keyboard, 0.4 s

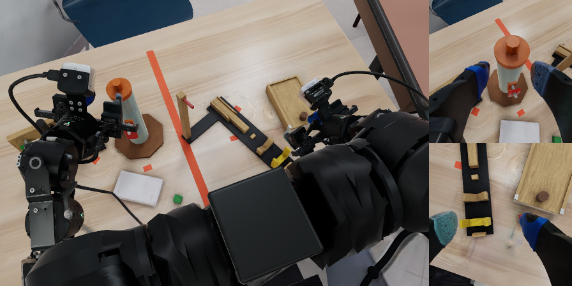R 175 676 347, -41 79 45, 78 6 62, 62. L -193 553 347, 14 51 85, 99 1 -17, 41. Camera 798, 0 91 42, 100 0 0

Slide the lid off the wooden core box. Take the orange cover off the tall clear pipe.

R> d18 f15 w37 k6 e8 l5 x12 L> f2 s1 x1
